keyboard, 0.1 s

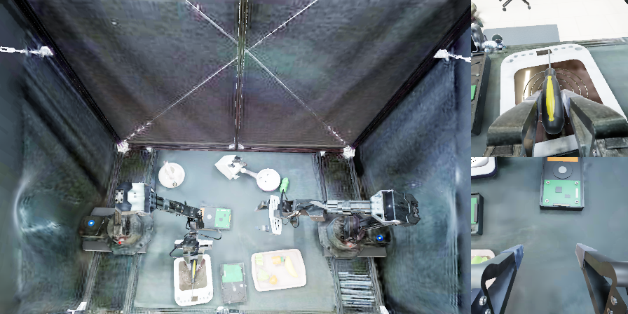R 117 1111 269, -57 82 0, 2 1 100, 64. L -144 1176 87, -2 41 -91, -100 2 3, 20. Camera 1242, 2 89 45, 100 -2 0

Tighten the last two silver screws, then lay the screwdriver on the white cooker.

L> z25
